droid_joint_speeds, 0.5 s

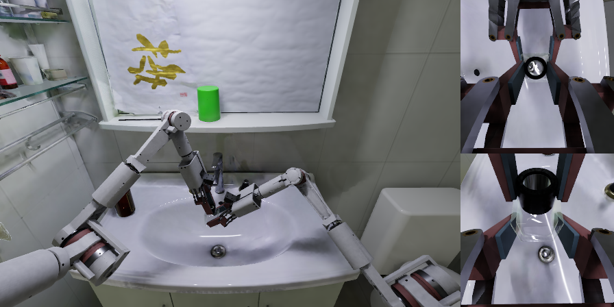R joints 151 -89 -122 -59 69 79 -48, 648 70 78, 12 76 -64, 99 -16 0, 44. L joints -145 -99 126 -74 -44 112 48, 649 78 129, -5 -29 -96, -98 18 0, 29. Torso joints 445. Base. Head 0 30. Camera 109 0 643, 87 2 -50, 1 -100 -1

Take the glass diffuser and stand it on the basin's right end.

[0.00, 0.00, 0.00, 0.00, 0.00, 0.00, 0.01, 0.59, -0.01, 0.00, 0.00, 0.02, 0.00, 0.00, 0.01, 0.43, 0.000, 0.000, 0.000, 0.000, 0.00, 0.00]
